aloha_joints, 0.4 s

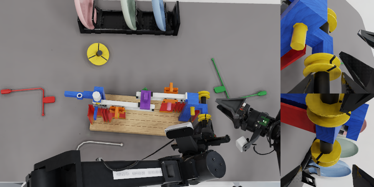R joints -29 69 35 -22 -74 -159, 285 -263 161, 58 75 -32, 2 38 93, 49. L joints -81 120 85 4 -48 -72, 226 -212 151, 83 -42 -37, -4 -71 70, 25. Camera -5 9 853, 42 -4 -91, 0 -100 4
[-1.409, 2.093, 1.475, 0.077, -0.835, -1.265, 0.29, -0.508, 1.198, 0.613, -0.387, -1.287, -2.776, 0.57]

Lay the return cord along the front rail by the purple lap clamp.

[-1.450, 2.038, 1.452, -0.027, -0.862, -1.295, 0.29, -0.518, 1.209, 0.632, -0.423, -1.291, -2.807, 0.57]
